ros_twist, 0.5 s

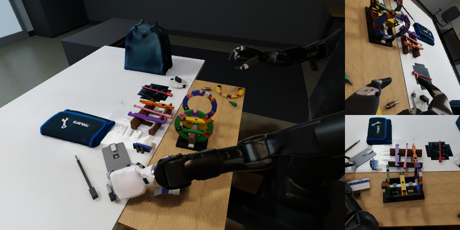R 361 -260 180, 58 67 -45, 71 -16 68, 41, tips 9 87 177, 9 147 190, -6 89 119, -24 94 123, -44 99 121. L 607 302 26, 56 -54 -63, 69 72 0, 41, tips -14 96 176, -12 159 180, 3 103 116, 23 104 115, 41 111 118. Camera 312 608 570, 28 -72 -63, -93 -36 0

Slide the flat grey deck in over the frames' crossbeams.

right_twist: {linear: {x: 0.000, y: 0.000, z: 0.000}, angular: {x: 0.00, y: 0.00, z: 0.00}}
right_gripper: {position: 0.044}
right_thumb: {thumb_x: 0.000, thumb_y: 0.000, thumb_z: 0.000}
right_index: {index_x: 0.000, index_y: 0.000, index_z: 0.000}
right_middle: {middle_x: 0.000, middle_y: 0.000, middle_z: 0.000}
right_ring: {ring_x: 0.000, ring_y: 0.000, ring_z: 0.000}
right_little: {little_x: 0.000, little_y: 0.000, little_z: 0.000}
left_twist: {linear: {x: 0.000, y: -0.001, z: 0.001}, angular: {x: 0.00, y: 0.00, z: 0.01}}
left_gripper: {position: 0.000}
left_thumb: {thumb_x: 0.000, thumb_y: 0.006, thumb_z: -0.001}
left_index: {index_x: 0.000, index_y: -0.013, index_z: -0.001}
left_middle: {middle_x: 0.000, middle_y: 0.000, middle_z: 0.000}
left_ring: {ring_x: 0.000, ring_y: 0.000, ring_z: 0.000}
left_little: {little_x: 0.000, little_y: 0.000, little_z: 0.000}
